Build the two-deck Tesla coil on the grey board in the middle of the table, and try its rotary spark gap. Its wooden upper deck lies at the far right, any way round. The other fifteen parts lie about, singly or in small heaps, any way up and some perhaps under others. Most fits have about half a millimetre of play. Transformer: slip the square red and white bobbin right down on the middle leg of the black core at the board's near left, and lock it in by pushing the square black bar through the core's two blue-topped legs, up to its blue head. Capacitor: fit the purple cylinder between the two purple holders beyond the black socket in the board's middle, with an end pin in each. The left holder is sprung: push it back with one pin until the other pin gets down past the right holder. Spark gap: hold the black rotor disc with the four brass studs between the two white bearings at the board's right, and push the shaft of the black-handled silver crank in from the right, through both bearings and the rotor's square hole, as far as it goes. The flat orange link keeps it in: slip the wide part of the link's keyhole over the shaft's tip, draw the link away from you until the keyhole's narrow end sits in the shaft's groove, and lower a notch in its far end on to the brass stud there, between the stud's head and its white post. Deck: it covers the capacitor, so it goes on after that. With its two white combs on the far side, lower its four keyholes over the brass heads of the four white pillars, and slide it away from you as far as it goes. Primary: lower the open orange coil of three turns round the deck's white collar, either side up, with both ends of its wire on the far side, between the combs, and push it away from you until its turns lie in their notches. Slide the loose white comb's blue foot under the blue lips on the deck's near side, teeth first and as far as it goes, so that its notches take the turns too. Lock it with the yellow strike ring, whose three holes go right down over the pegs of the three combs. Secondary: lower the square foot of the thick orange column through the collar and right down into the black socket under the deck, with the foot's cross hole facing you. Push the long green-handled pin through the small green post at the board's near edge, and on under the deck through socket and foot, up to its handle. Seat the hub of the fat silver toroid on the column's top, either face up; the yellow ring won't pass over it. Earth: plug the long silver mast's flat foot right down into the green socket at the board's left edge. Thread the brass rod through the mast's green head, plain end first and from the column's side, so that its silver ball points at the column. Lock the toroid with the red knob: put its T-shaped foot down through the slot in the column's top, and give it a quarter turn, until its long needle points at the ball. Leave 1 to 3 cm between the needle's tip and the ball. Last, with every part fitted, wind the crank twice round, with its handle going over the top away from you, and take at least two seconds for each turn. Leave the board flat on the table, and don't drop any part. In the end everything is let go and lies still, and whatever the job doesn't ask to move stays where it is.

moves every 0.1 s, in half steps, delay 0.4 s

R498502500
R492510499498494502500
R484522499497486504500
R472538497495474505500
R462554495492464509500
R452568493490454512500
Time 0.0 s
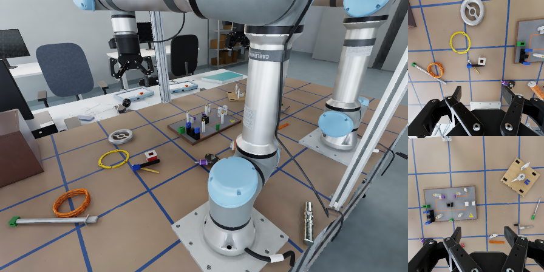C533 R543556529497600504579500561088 L437564426502599485580508559087

R443580490489444514500
R437592488489436518500
R432602483490428523500
R428608481489422524500
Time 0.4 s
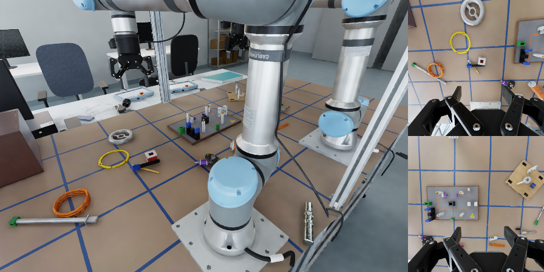C533 R539561529494600501571504570088 L437564426502599485580508559087

R427614477491418529500
R426616472492416531500
R428618469494414535500
R431616465497412538500
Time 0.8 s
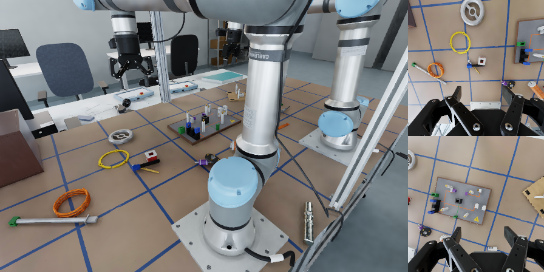C533 R531572527487599494549512586088 L437564426502599485580508559087

R433614463499412540500
R438610460500414543500
R444604459502418545500
R449596458504422545500
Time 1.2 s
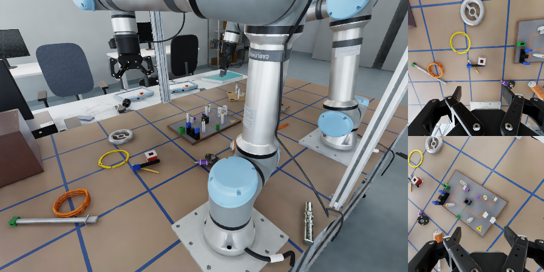C533 R522586524478596484514520597088 L437564426502599485580508559087

R457588458506428544500
R463580459509434542500
R468570462509440540500
R474562465508448536500
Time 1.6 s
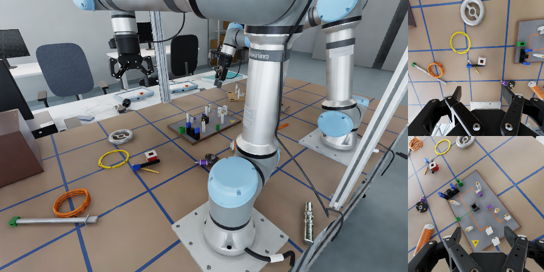C533 R515599519468591474476518595088 L437564426502599485580508559087

R479552470506456532500
R484540477506466525500
R489528482505476519500
R492518488502484513500
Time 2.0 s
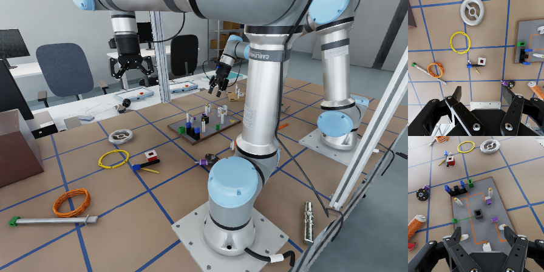C533 R510608514461586467448509585088 L437564426502599485580508559087

R495512493501492506500
R498506498
R500504500
hold
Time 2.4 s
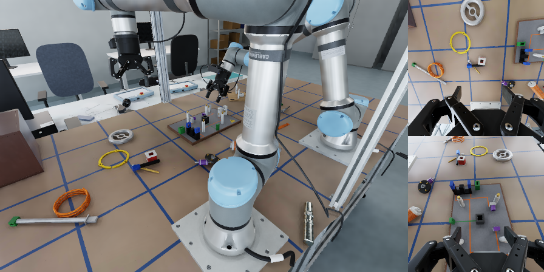C533 R508612511457582464437501577088 L437564426502599485580508559087

hold
R496514497500500500460
R493524495500500500460
R489534492500500500460
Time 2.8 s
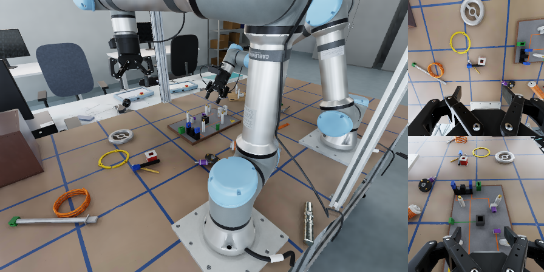C533 R508613511456582463435500576088 L437564426502599485580508559087

R488538490
R486540487500500500473
R486542485500500500487
R484542485
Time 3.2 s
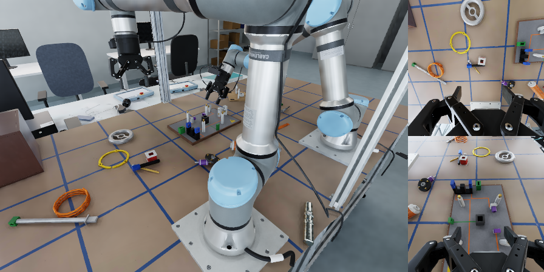C533 R508615511456582463435500576074 L437564426502599485580508559087

R484544485
R484542485
R486540487
R488538488
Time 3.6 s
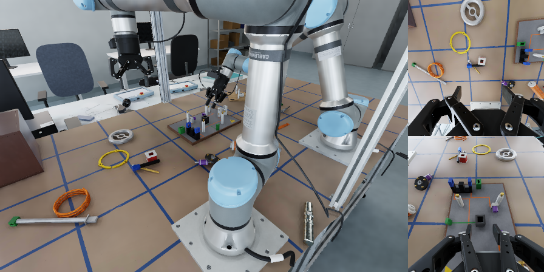C533 R506620510456582463435500576047 L437564426502599485580508559087

R490534490
R490530490
R490526490
R490524490
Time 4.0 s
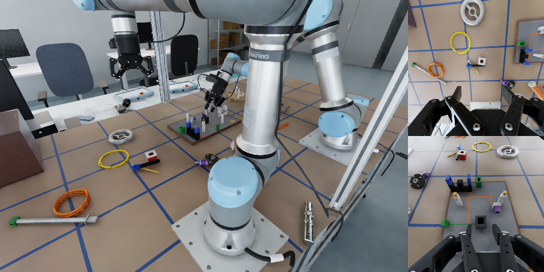C533 R504625508456582463435500576047 L437564426502599485580508559087

R490520490
R492520490
R491518492
R493516493
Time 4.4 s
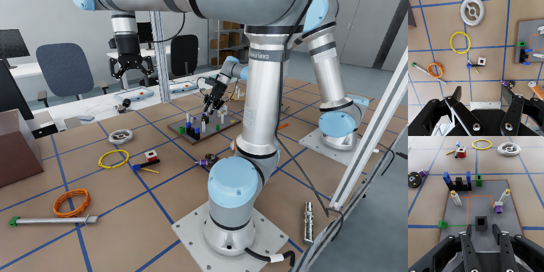C533 R503628507456582463435500576047 L437564426502599485580508559087

R493514493
R493512495
R493510495
R495510495
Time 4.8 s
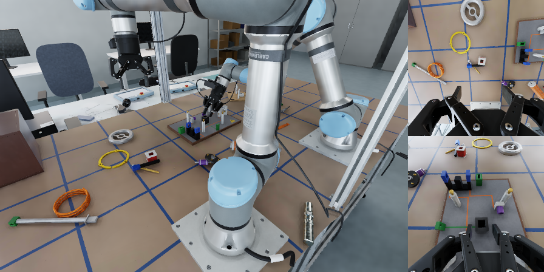C533 R502630506456582463435500576047 L437564426502599485580508559087

R495508495
R494506497
R494506497
R494506497
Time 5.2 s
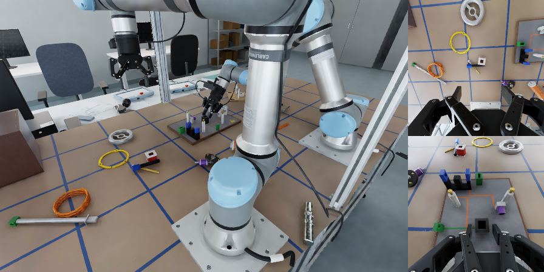C533 R501632505456582463435500576047 L437564426502599485580508559087

R494506497
R494506497
R494506497
R494506497
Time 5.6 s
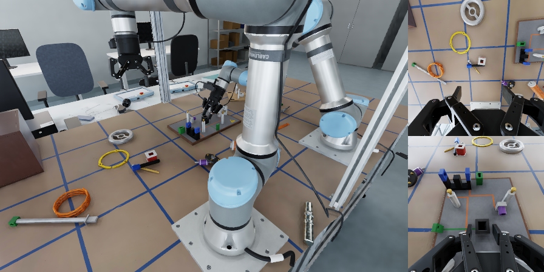C533 R501633505456582463435500576047 L437564426502599485580508559087

R494506497
R494504497
R494504497
R496502497
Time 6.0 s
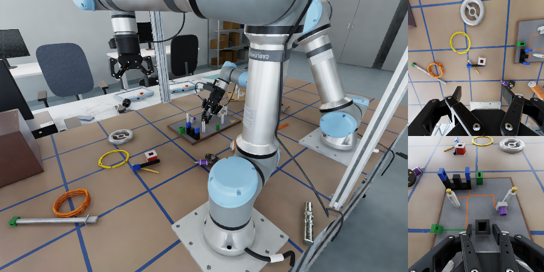C533 R500634505456582463435500576047 L437564426502599485580508559087

hold
hold
hold
R498500500502500500460
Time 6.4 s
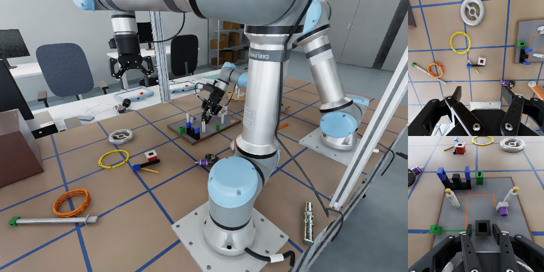C533 R500635504456582463435500576047 L437564426502599485580508559087

R498500500502500500460
R498500500500500500460
hold
R500500500500500500468
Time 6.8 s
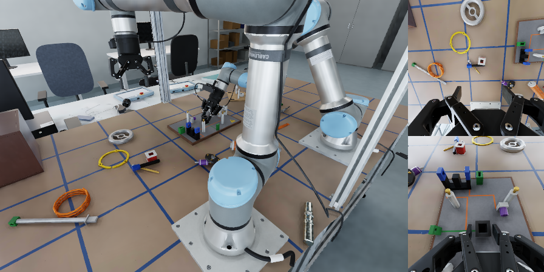C533 R500635504456582463435500576047 L437564426502599485580508559087

R500500500500500500470
R500500500500500500469
R500500500500500500469
hold
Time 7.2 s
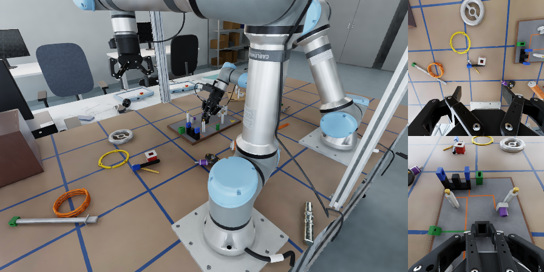C533 R500635504456582463435500576031 L437564426502599485580508559087

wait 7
L495528505498502498500
L483598517497504493500
L475696528494510489500
L479788529491514482500
L488752522493512484500
L506784509491514482500
L514706503492510486500
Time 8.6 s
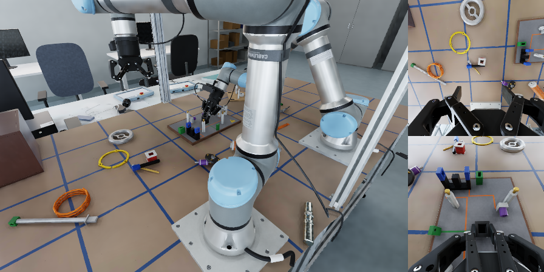C533 R500635504456582463435500576031 L436570427503599484581507558087

L526714493492512486500
L528678489494510489500
L524632490496508491500
L518586493497504493500
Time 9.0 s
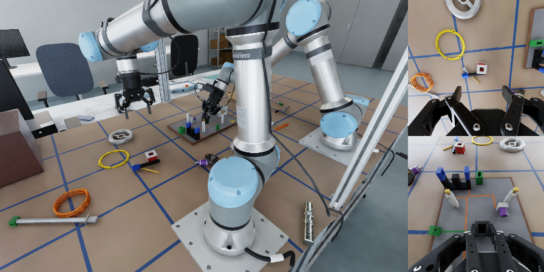C533 R500635504456582463435500576031 L434603429509598480584503554087

L511548496
L506524499
L504512499
L502506500
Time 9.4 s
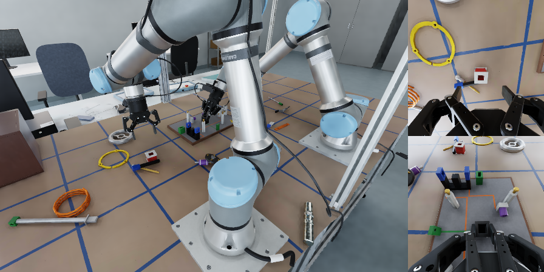C533 R500635504456582463435500576031 L437622428512597478586501550087

hold
hold
hold
hold
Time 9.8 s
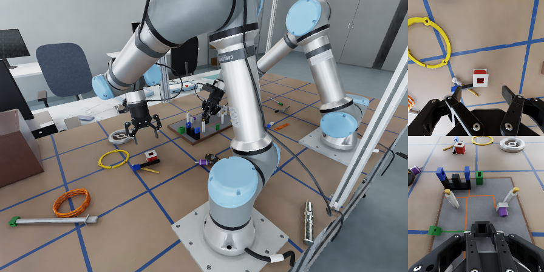C533 R500635504456582463435500576031 L438625428513597477586500550087

hold
L503510496500502502475
L503520494500502502475
L505532493500502502475
L505532493
